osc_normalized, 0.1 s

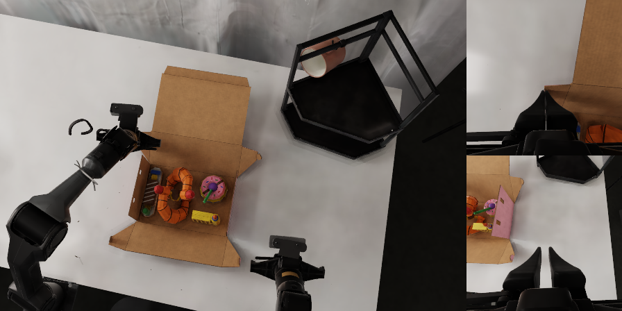R 222 -270 163, 50 6 -87, 12 -99 1, 15. L 451 189 71, 33 13 -93, 13 -99 -10, 2. Camera 122 -165 1272, 27 6 -96, 21 -98 0

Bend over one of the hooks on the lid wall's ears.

[0.000, 0.000, 0.000, 0.000, 0.000, 0.000, 0.68, -0.027, -0.001, 0.012, 0.002, -0.091, 0.001, 1.00]
